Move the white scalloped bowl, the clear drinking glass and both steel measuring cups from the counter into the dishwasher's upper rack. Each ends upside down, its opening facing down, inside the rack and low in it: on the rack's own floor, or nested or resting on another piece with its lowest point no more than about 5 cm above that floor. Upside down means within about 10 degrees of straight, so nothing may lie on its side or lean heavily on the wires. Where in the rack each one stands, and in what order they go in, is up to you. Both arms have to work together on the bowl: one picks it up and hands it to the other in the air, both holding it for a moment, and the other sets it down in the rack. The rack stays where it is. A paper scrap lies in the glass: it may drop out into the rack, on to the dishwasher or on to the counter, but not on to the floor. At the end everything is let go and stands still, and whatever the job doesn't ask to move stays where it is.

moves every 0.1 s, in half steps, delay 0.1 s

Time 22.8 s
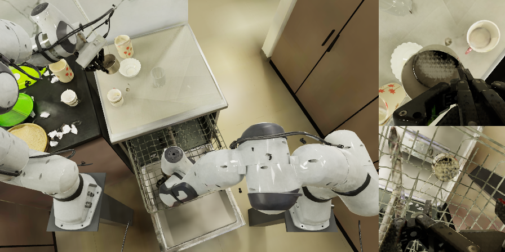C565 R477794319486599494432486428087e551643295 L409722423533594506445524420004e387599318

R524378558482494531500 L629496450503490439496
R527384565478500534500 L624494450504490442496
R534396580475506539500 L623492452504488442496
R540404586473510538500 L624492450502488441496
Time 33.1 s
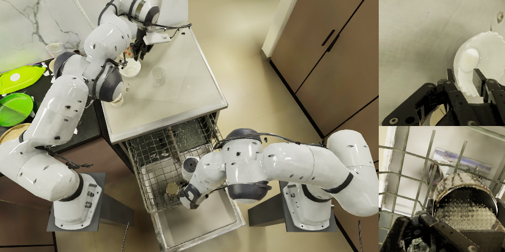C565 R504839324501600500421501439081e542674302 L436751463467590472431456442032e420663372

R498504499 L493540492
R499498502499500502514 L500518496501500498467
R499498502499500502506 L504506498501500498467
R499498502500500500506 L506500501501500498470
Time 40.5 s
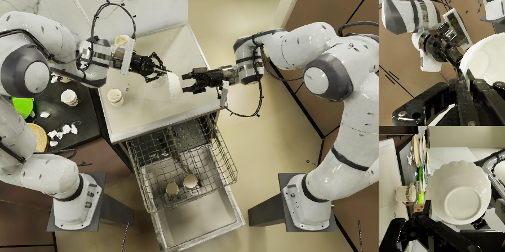C565 R490713399402499479501400501088e597620349 L483706408596522483474549417007e396607337

R475500499
R474498497
R482500499
R495500501
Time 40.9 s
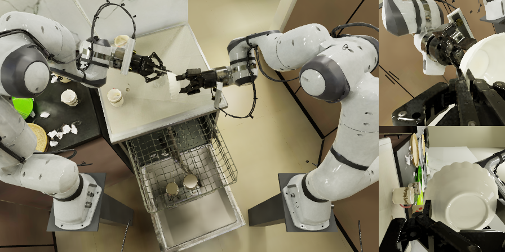C565 R484713398402499479501400501088e595622350 L482706408596522483474549417007e396607337

R501502503500502500460
R500502500500502500460
R498502499501502498460
R498502499501500498460
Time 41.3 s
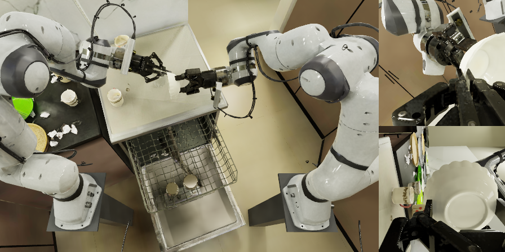C565 R484713398402499479501400501085e595622350 L482706408596523483474549417007e396607337

R498502499501500498460
hold
hold
hold
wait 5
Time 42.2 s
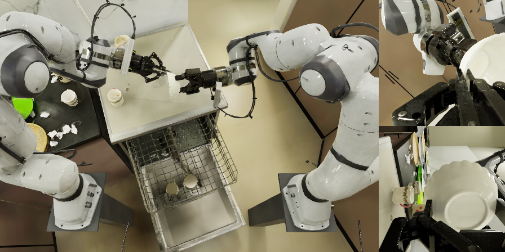C565 R484713398402499479501400500085e595622350 L482706408596522483474549417007e396607337

L502498501500500500525
L502498501500500500525
L500498500500500500524
L496504500501500503515
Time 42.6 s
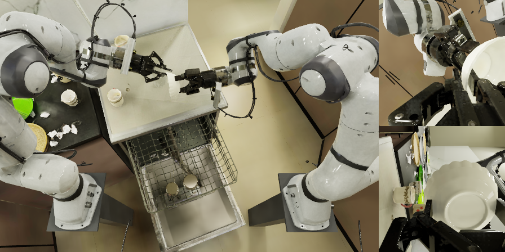C565 R484713398402500479500400500085e595622350 L483705408596522483474549417021e396607337

R502496501 L494508499501500503506
R502494504 L494510499
R502494501 L495510497
R502496501 L494510499
R502496501 L492510498
R502496501 L492510498
R502496501 L492510498
R502496501 L492510498
R523498504 L473506503
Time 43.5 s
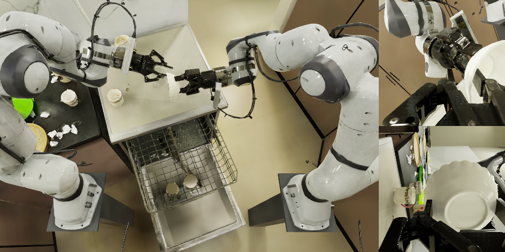C565 R484713398402500479500400500085e596622350 L483705408596522483475549416032e395607336

R545500506 L455498506
R567532481509496480490 L437496517506502513500
R568560454518490462490 L436504523510506527500
R556580431523488449490 L460516532514510543500
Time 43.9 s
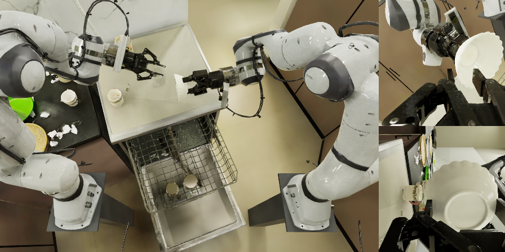C565 R494718397403509478492400496085e598619348 L474705411595528483471550418032e394606335

R551580428523488449490 L483528537515514550500
R559592428524488447490 L496538539517514554540
R560590429524486447490 L490536541519512555540
R556592431525486445490 L483536541520512553540
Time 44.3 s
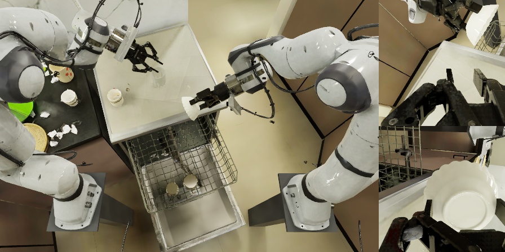C565 R506737382416548474457413477085e597612337 L470710418577561481447545428038e396605332

R555596433525488445490 L487534541518512552540
R550608439524488447490 L489534542517512554536
R547620444524488447490 L485534545519512555527
R536634458522488450490 L484532544519512555518
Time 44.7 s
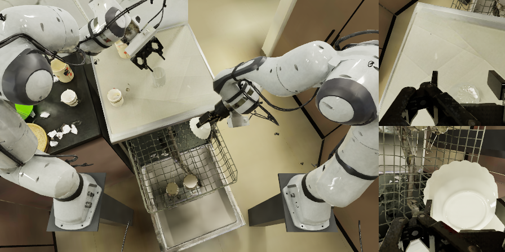C565 R517758368444580479431441458085e591612331 L468716426547587486427530439074e400606334

R528640468522490455490 L484532544517512554509
R516642484518492462490 L485530542517510550500
R511644493517494466490 L488526540516508544500
R503646499515494470490 L489518526510506531500
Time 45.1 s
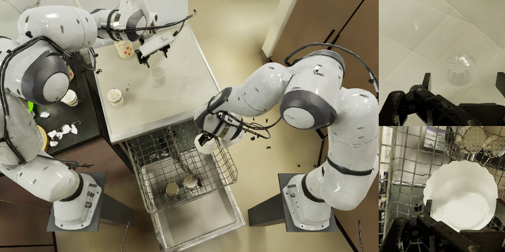C565 R523787361473596488421471446085e573626334 L465722434513599495415508448087e407610338

R501644503514494471490 L491512520507504520500
R498632503512494475490 L491506511504502509500
R498620503511494477490 L493504505
R498584503510496483490 L499502502
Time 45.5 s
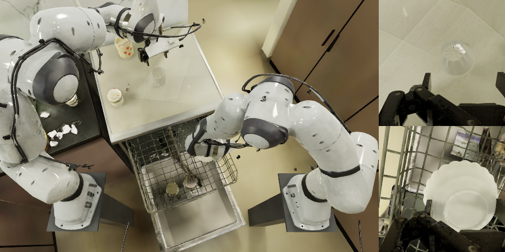C565 R524813360491599495420490441085e556648332 L464723437501600499414500450087e411612339

R497556505507498488490 L498502503
R495518504
R499504506 L496502502
R500498504 L497504501
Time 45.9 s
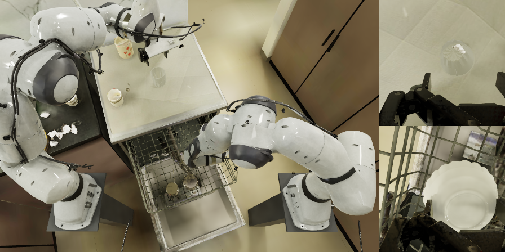C565 R524826360501600500421500439085e547661323 L464723437500600500414500450087e411612339

L499504502
hold
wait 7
R500518500 L498520499
R500538500 L497538501
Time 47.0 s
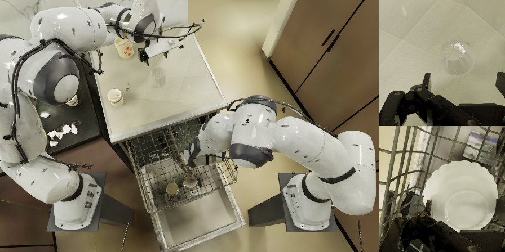C565 R524826361500600500421500439085e547662324 L464724437500600500413500450087e411613340

R499562502 L497576501
R498570503 L498596503
R495554504 L499598502
R496538502 L501586503
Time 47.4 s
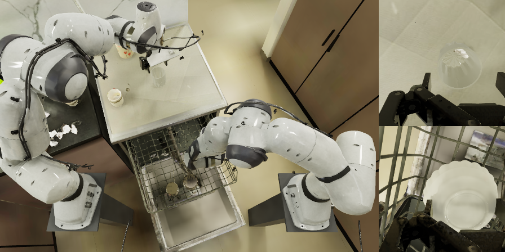C565 R525837361501600500421501439085e547671326 L463740437499600500413499450087e414617344

R496516502 L501556498
R497506501 L501540498
R497502501500500500514 L501516498498502499460
L503504499498502499460
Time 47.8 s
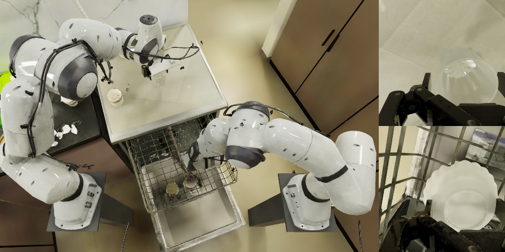C565 R524840361500600500421500439085e547675326 L463752437499600500413499450086e417622348

L503498499499500497460
L501498498499500497460
L499500497500500500460
L499500497500500500460
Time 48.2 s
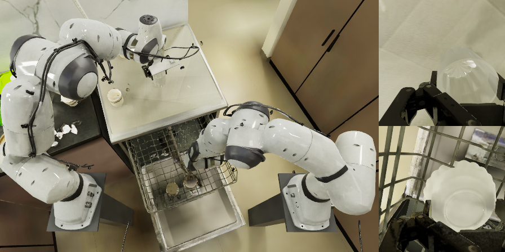C565 R524840361500600500421500439088e547675326 L463752438500600500413500450071e417622349

L499500497500500500460
hold
hold
hold
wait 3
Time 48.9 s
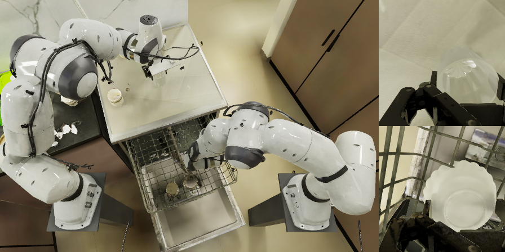C565 R524840361501600500421500439088e546675326 L463752437499600500413500451071e417622349

hold
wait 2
R502478501 L503480499
R500454500 L503458499
R501408498498502503500 L500414500
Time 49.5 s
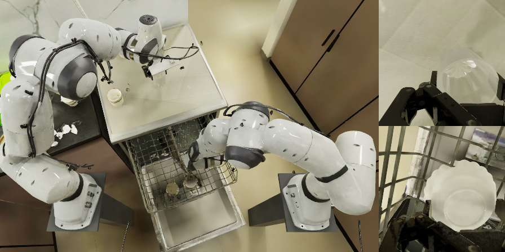C565 R524838361500600500421501439088e547672326 L463750437500600500413500451071e416621348

R502380497495506504500 L498388499
R504360498486520513500 L503370490501498491490
R501356498478530522500 L511368481502498480490
R500354507474536533500 L519404463504496461490
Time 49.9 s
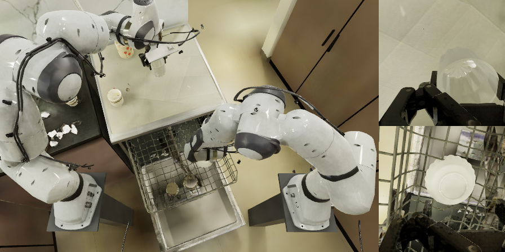C565 R523818361497600497417495445088e551653327 L464731437502600500413502450071e412614341

R502354513472538537500 L524440451505496447490
R496356519472534539500 L530484448507496441490
R490358522474530540500 L532496449508496442490
R486362531476526544500 L537494452508496442490
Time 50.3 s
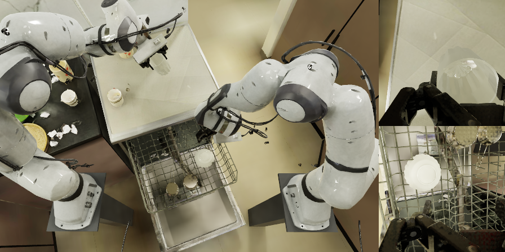C565 R522784365465592481411461477088e577626340 L470716427539592505422536448071e401604328

R489364542476522549500 L532492456507496444490
R496422527487512530500 L521490473505496464490
R491426534488510532500 L523490472505496459490
R478410542484512539500 L531486463506496450490
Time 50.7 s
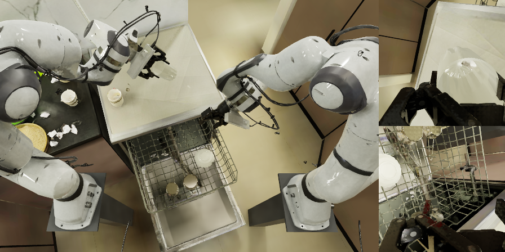C565 R520762373438575476423436496088e595614339 L475716419566574510440560448071e398602323

R476366581482514559500 L535488448510496436490
R492372588486512559500 L529490450509494441490
R478390573486508559500 L533484455509494441490
R470390575486510556500 L531486458509494441490
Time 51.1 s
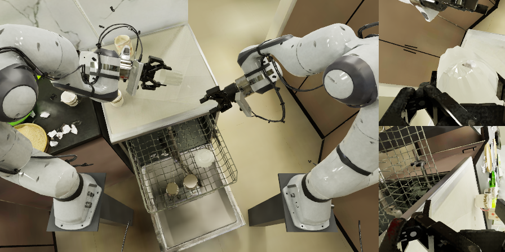C565 R515737387413543475453412511088e604612342 L481714409590542515471581449071e397602323

R479394576488510553500 L527492462508496447490
R486404568489510547500 L524492467507496453490
R484434544492506533500 L519488479506496466490
R486456531496504523500 L514490485504496477490
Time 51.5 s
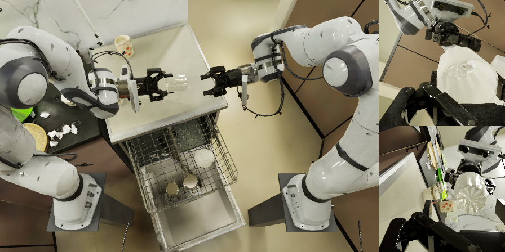C565 R511716401403507478488403522088e609616349 L486713400598508519503588453071e398605331

R494480515498502511500 L506492497502500489490
R499492506 L503492502
L501496505
L502494504
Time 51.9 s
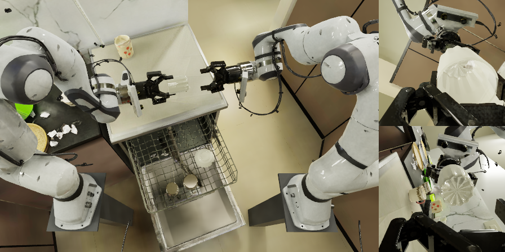C565 R510713404402500479495403524088e609618352 L487713399598501521509588453071e399606334

L503494502
L503494502
L503494502
L503496502
hold
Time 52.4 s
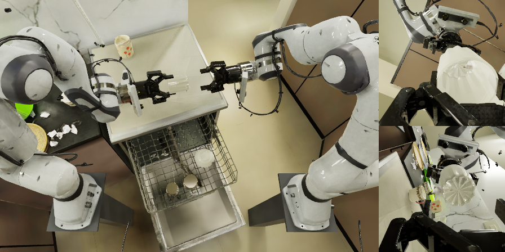C565 R510713404402500479495403524088e609618351 L488712399598500520509588454071e399606334

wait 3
R475498495
R452498491
R428500484
R425502486
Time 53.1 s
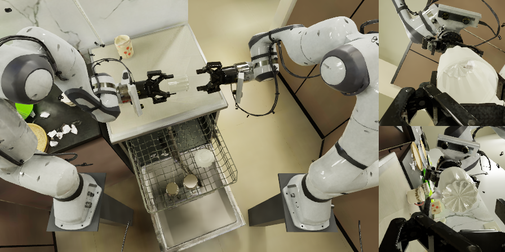C565 R504712402402500479495403524088e608618351 L488712399598500520509588454071e399606334

R441502491
R454502496
R477502500500502500460
R492502502500502500460
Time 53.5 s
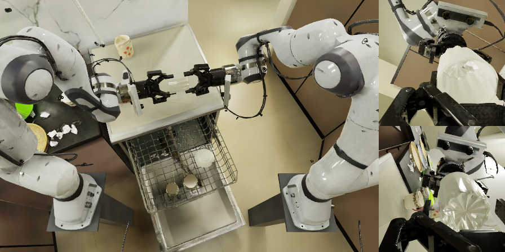C565 R493712400402500479495403524086e604620351 L488712399598500520509588454071e399606334

R501502503500500500460
R502500501500500500460
R500500500500500500460
R500502500500500500460
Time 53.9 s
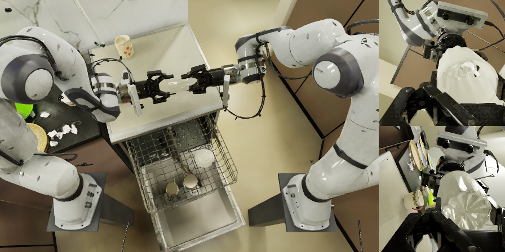C565 R492712400402500480495403524062e603620351 L488712399598500520509588454071e399606334

R500502500500500500460
R498502499500500500460
hold
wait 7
L500500500500500500517
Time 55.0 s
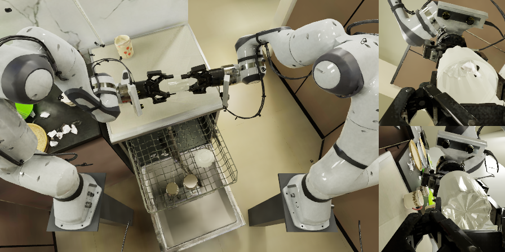C565 R492712400402500480495403524062e603620351 L488712399598500520509588454071e399606334

L500500500500500500517
L500500500500500500517
L500502500500498500511
R504496505 L498506499
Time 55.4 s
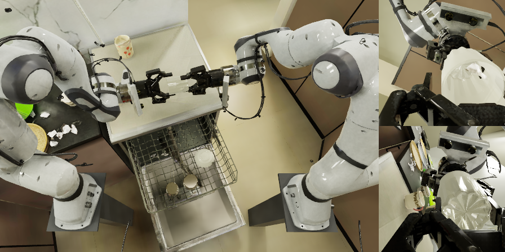C565 R492713399402500480495403524062e603620351 L488711399598499520510588454086e399606334

R503492502 L498506499
R503494499 L499506497
L497506498
L497506498
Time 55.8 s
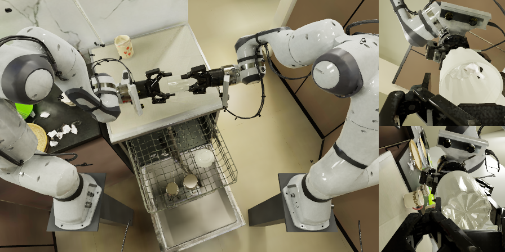C565 R492712400402500480495403524062e603620351 L488712399598499521511588454088e399606334

L497506498
L498506499
L498506499
R522502501 L480504495
R545504506501498498490 L461504491
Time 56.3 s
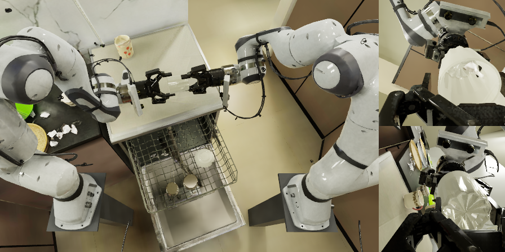C565 R493712400402500480495403524062e604619351 L488712399598499521511588454088e399606334

R560532477509494480490 L427494483
R555558446518490462490 L407486476
R538578416524488447490 L401472475
R534578414525488445490 L410464475
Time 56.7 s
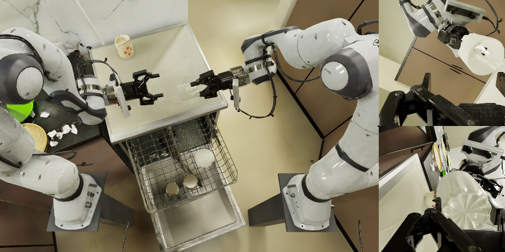C565 R504721393405520476476404515062e606615345 L473710397598499521511588454088e394604330

R540584417525488445490 L438470483
R541584418525488445490 L459484487
R539582418525488445490 L483498493
R537580417523488444490 L495502497
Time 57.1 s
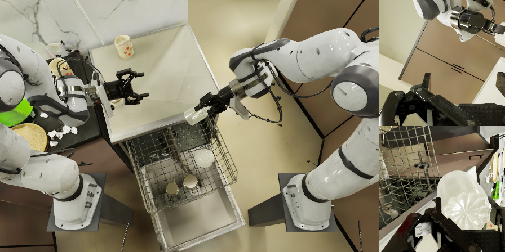C565 R512738376423559475440420494062e602607332 L461704394598499521511588454088e388600322

R539582418523488444490 L499502497
R542584420525488445490
R540588419527486446490
R539594421525486445490
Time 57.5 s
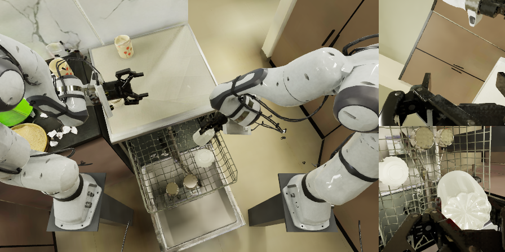C565 R521755358455588482416452476062e595607324 L461704394598499521511588454088e388600322

R535608428525484450490
R535616437524482456490
R522578466515488474490
R512580479511486481490
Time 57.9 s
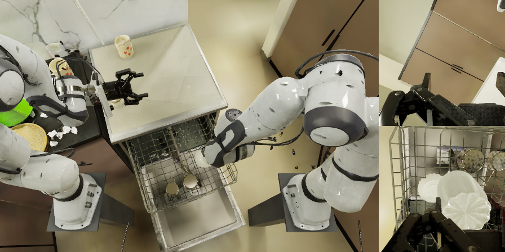C565 R529777342488599494409486460062e578615321 L461705394598499521510588454088e388600321

R511600477510480483490
R519650467510474483490
R505658471510474492490
R499636495503482499490
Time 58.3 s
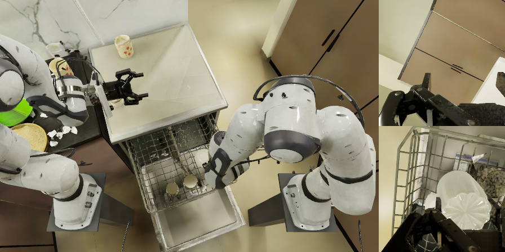C565 R532796336500600499415499448062e561629318 L461705394598500521510588454088e388600321

R496624507499486502490
R494608499501490503490
R495592497
R495560501
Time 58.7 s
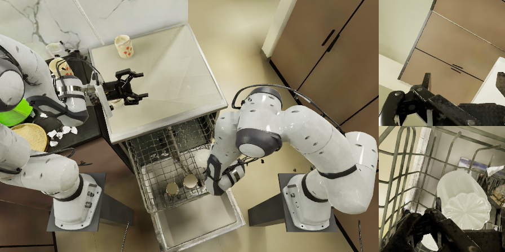C565 R533825334501600499421500439062e551656328 L461705394598500521510588454088e388600321

R492540502
R496516502502500501526
R499506502502500501526
R499500502502500501526
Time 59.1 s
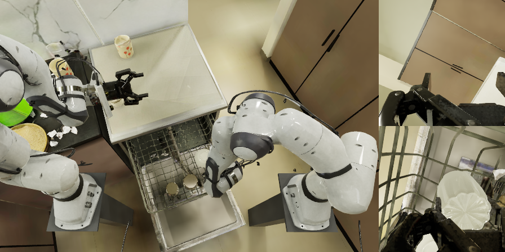C565 R532832334500600500421500439065e549664329 L461705394598500521510588454088e388600321

R500500500500500500519
R500500500500500500510
hold
hold
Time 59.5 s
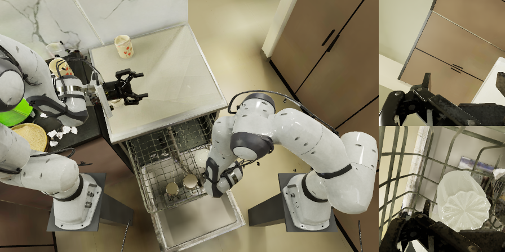C565 R532832334500600500421500439088e549664329 L461705394598500521510588454088e388600321

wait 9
R499482502
R499464502
R500424500
R502402497
R504380498
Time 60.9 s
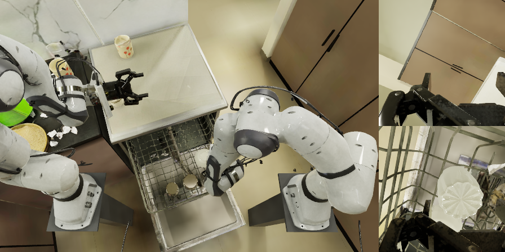C565 R532822335499600500421500439088e551655327 L461705394598500521510588454088e388600321

R505372496
R505368499
R505368496
R505386496
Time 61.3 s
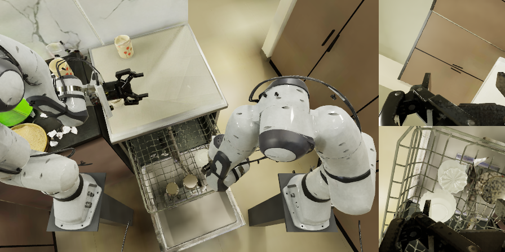C565 R532796335499600500421500439088e561630318 L461705394598500521510588454088e388600321

R505402496
R503434499
R503454499
R503482499
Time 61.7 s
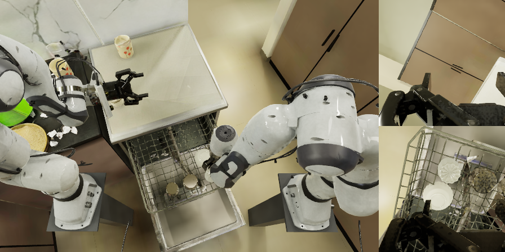C565 R532778335500600500421500439088e573615306 L461705394598500521510588454088e388600321

R503494499
hold
hold
hold
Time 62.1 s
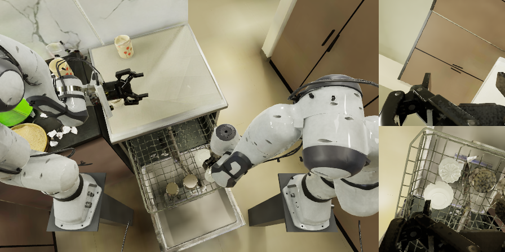C565 R532777335500600500421500439088e575613305 L461705394598500521510588454088e388600321

hold
hold
hold
hold
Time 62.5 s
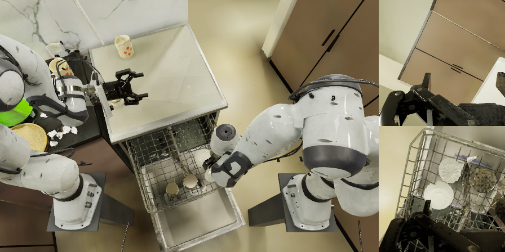C565 R532777335500600500421500439088e575613305 L461705394598500521510588454088e388600321

hold
hold
hold
hold
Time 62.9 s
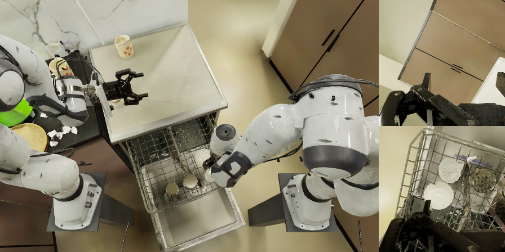C565 R532777335500600500421500439088e575613305 L461705394598500521510588454088e388600321

hold
hold
hold
hold
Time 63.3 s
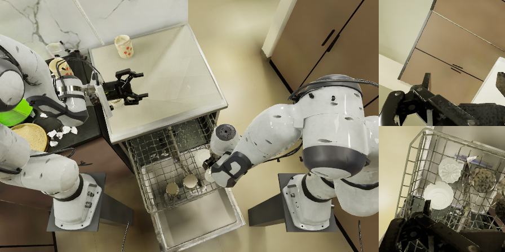C565 R532777335500600500421500439088e575613305 L461705394598500521510588454088e388600321

done
